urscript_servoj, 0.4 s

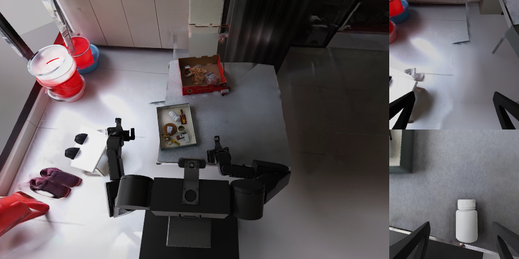R joints -33 37 82 -127 -25 -72 73, 320 -126 69, 49 11 -86, 22 -98 0, 75. L joints 2 -23 20 102 26 -13 -59, 432 408 100, 78 3 -62, 2 -100 -3, 99. Camera -160 -11 1255, 47 1 -88, 4 -100 1
servoj([-0.5780, 0.6398, 1.4296, -2.2156, -0.4393, -1.2520, 1.2738]) # right
rq_move(63) # right
servoj([0.0279, -0.4021, 0.3509, 1.7736, 0.4475, -0.2261, -1.0242]) # left
rq_move(3) # left

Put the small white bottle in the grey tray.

servoj([-0.5692, 0.6633, 1.4235, -2.2349, -0.4495, -1.2484, 1.2686]) # right
